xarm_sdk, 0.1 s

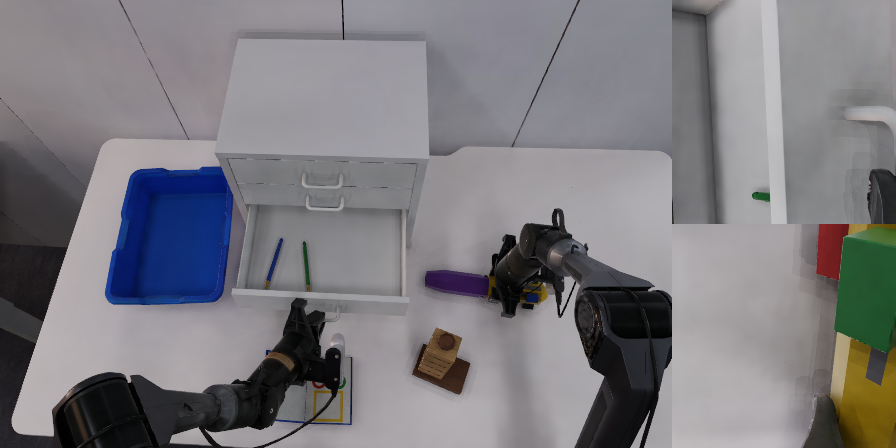R 366 -278 28, 1 12 -99, -99 15 0, 44. L 263 76 137, 74 -36 -57, -60 4 -80, 6. Camera 1 7 1014, 46 4 -89, 2 -100 -4
right.set_servo_cartesian([366.1, -278.5, 28.2, 179.8, 6.7, -98.7])
right.set_gripper_position(376)
left.set_servo_cartesian([262.9, 76.2, 137.3, -125.7, -10.9, -108.3])
left.set_gripper_position(53)

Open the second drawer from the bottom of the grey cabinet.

right.set_servo_cartesian([366.3, -278.7, 37.8, 179.9, 6.7, -98.8])
right.set_gripper_position(0)
left.set_servo_cartesian([261.6, 75.3, 137.5, -126.0, -11.7, -108.1])
left.set_gripper_position(389)
